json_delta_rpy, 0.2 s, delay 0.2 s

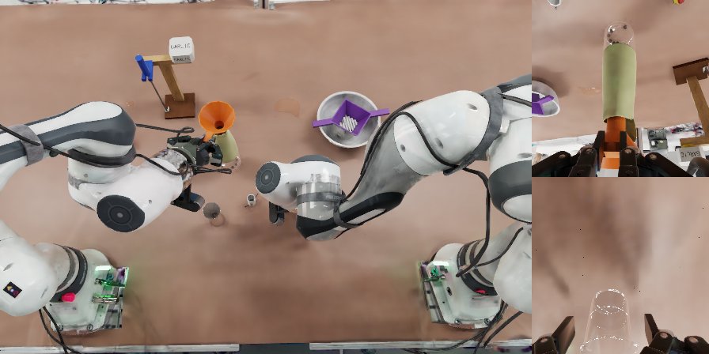R 171 -156 38, 1 -47 -88, 100 1 1, 72. L 283 148 290, 67 -25 -70, 34 94 -1, 16. Camera -82 9 1055, 33 0 -94, -1 -100 -1

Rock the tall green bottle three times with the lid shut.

{"right": {"position": {"x": 0.4, "y": 21.2, "z": 39.4}, "rotation": {"roll": 0.1, "pitch": 0.2, "yaw": -1.8}}, "left": {"grip": 0.00}}
